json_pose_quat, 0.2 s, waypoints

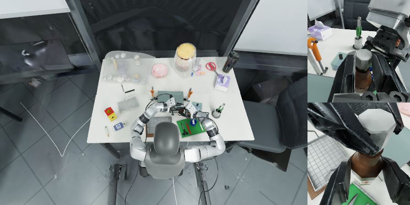R 319 -113 151, 50 72 -47, 82 -57 0, 39. L 319 -114 208, 17 -97 -16, -98 -17 -1, 19. Camera -173 44 1160, 47 3 -88, 5 -100 -1
{"right": {"position": [0.319, -0.113, 0.151], "rotation": [0.237, -0.759, -0.400, -0.455], "gripper": 0.039}, "left": {"position": [0.319, -0.114, 0.208], "rotation": [0.415, 0.582, -0.491, 0.498], "gripper": 0.019}}

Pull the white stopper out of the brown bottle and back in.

{"right": {"gripper": 0.026}, "left": {"position": [0.318, -0.115, 0.198], "rotation": [0.413, 0.585, -0.494, 0.493], "gripper": 0.008}}
